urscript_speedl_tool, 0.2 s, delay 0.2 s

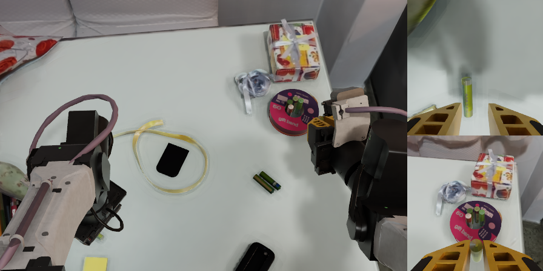R 195 677 377, -24 43 87, 96 0 27, 9. L -184 750 233, -16 99 3, 54 6 84, 22. Camera 786, 0 89 46, 100 0 0

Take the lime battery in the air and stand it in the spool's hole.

speedl(in_tool([0.000, 0.000, 0.000, 0.00, 0.00, 0.00]), a=5) # right
rq_move(245) # right
speedl(in_tool([0.000, 0.000, 0.000, 0.00, 0.02, 0.00]), a=5) # left
rq_move(196) # left
